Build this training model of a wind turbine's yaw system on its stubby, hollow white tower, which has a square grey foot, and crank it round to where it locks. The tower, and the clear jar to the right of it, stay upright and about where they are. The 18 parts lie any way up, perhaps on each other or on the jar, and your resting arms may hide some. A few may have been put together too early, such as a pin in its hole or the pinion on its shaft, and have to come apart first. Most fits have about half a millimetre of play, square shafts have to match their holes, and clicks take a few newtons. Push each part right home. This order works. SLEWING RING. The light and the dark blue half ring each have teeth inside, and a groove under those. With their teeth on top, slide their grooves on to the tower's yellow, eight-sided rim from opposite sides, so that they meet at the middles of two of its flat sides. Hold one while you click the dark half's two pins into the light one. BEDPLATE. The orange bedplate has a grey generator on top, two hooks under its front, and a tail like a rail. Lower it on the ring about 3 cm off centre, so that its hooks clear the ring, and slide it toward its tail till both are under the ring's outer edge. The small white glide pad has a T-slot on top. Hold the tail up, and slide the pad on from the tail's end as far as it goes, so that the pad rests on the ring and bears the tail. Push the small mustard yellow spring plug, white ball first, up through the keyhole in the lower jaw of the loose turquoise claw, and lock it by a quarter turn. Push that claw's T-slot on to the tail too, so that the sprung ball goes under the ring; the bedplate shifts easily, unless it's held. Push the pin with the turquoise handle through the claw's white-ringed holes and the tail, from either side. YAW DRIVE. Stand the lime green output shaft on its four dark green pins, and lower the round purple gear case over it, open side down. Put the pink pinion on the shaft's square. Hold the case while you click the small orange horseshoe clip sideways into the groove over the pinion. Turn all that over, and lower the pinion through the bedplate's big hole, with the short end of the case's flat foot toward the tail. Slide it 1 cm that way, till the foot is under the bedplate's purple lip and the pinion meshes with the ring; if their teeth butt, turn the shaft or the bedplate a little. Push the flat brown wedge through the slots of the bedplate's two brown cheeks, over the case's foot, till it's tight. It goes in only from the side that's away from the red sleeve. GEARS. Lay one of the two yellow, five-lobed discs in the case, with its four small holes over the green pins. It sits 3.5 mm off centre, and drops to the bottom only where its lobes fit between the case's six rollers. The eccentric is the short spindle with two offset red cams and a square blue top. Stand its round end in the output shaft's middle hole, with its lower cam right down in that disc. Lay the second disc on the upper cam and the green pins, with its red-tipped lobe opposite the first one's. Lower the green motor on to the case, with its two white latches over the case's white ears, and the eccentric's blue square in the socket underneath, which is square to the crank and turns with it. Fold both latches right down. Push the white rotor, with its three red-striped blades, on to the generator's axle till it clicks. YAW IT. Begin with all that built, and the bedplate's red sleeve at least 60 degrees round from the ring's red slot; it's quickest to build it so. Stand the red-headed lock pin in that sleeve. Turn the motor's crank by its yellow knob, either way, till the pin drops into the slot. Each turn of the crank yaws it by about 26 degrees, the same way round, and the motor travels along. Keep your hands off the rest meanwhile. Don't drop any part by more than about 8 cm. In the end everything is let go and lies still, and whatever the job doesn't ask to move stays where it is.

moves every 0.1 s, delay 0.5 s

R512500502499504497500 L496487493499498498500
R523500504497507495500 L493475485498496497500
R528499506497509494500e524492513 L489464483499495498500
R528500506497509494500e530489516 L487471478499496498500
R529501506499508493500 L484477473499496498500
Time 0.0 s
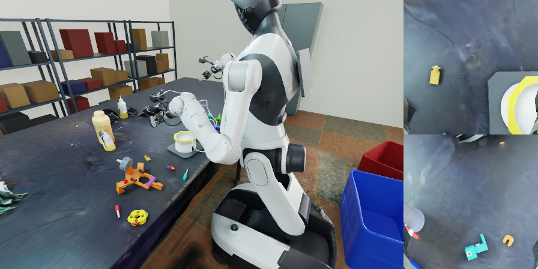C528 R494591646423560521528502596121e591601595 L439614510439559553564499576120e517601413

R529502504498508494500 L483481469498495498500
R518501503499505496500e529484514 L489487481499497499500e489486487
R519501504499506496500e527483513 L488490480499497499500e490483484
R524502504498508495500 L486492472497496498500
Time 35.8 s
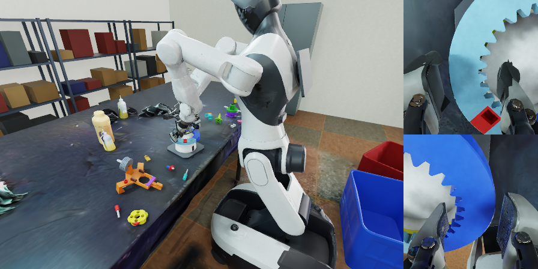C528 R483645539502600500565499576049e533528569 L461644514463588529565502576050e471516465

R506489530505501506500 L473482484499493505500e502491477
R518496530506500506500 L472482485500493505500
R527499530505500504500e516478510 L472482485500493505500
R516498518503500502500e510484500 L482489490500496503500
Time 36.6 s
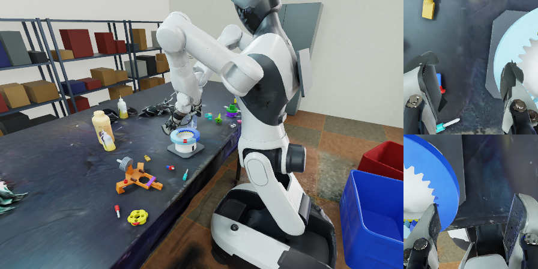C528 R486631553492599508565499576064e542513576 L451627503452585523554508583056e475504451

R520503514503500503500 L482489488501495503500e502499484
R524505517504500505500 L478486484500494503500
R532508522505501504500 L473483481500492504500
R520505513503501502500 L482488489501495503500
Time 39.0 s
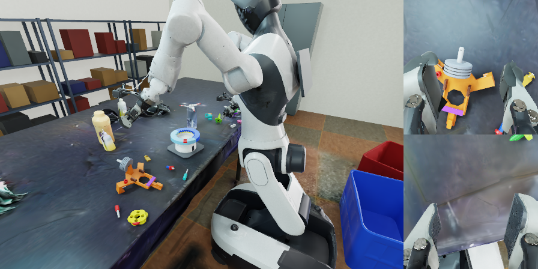C528 R539646590458582539568499573064e550522596 L409597463429570494502510599056e487494424

R524515504502501501500 L493491480503493501500e506496497
R525517504504500505500 L491489473503491501500
R535523505504501504500 L489487466504489502500
R526514506503504503500e613532556 L491489464505488502500
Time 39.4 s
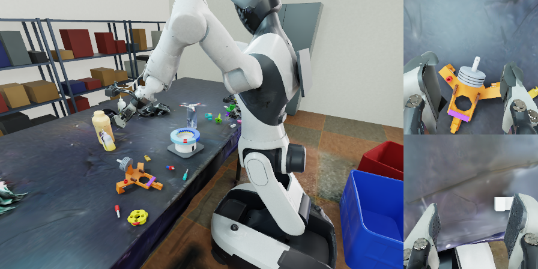C528 R549650593454577544568499573064e549535599 L405592454428568488491507599056e489494420

R514505508502505502500e571515526 L493490463505488502500
R506501505500504501500 L494491465505489501500
L497494465506488501500
Re520501504 L498495463507487501500
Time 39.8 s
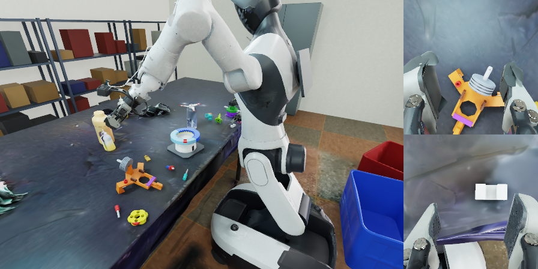C528 R557656594450574545566499575064e558549607 L402588444428568483480503598056e493493417

Re526502505 L499497468506489500500
L500499468507489500500
L502503465509488499500
Re525502503 L502503472507490499500
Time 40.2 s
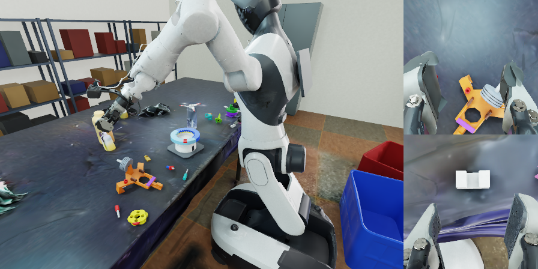C528 R562659596450572549569499573064e584556620 L400585430430568476464496593056e496493412

Re532503503 L503506473507490499500
R502500501 L506511470510488498500
L505508477507491499500
Re525502501 L505511481508491498500
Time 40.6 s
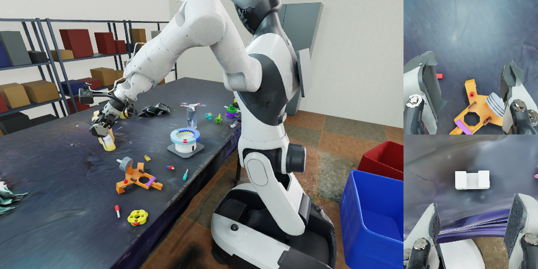C528 R562659596450572549569499572064e590557621 L400584417435571472449487585056e500494407

Re530502500 L508518480511489497500
R502500502 L511525479513487496500
L511527484514488495500
L510530492514490494500
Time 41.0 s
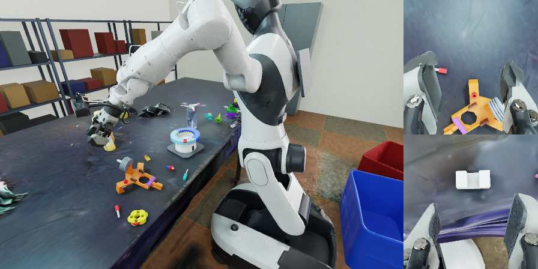C528 R562659596450572549569499572064e596557622 L402587406441575471437479575056e502497403

Re523502499 L510532497514490494500
Re524502498 L510534506515491494500
R502500502 L509534512515493494500
L505521509509496496500
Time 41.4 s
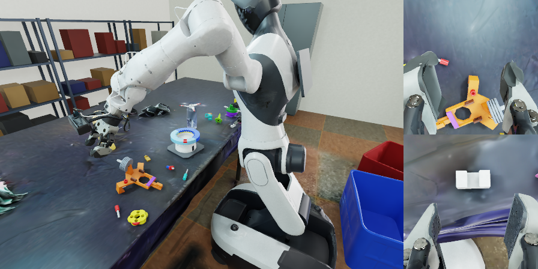C528 R562659596450572549569499572064e601558622 L405595399449582475425472560056e502500399

L503519513508497496500e496519492
L504523521511497494500e494524492
Re514502498 L504522524512497494500
Re514502498 L501517524510498495500
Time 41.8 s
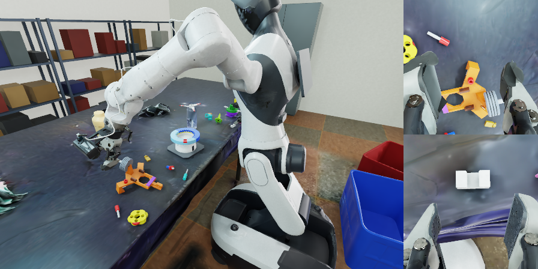C528 R562659596450572549569499572064e606558622 L409606399458589485417468545056e501506396

L501518529510499495500
L502519533511499495500
L501516534510500495500
L499512536509500495500
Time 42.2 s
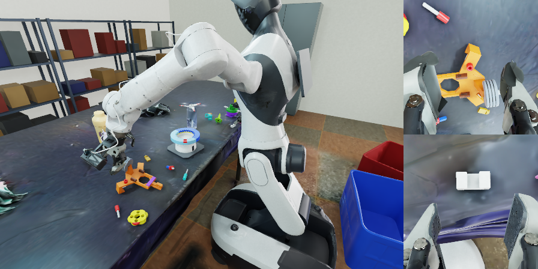C528 R562658596450571549569499572064e606558622 L412616405466594497412469536056e499514393

L498510535509500495500
Re509502498 L497508536509501496500
Re509502498 L495505537508502497500
L495503536508502497500
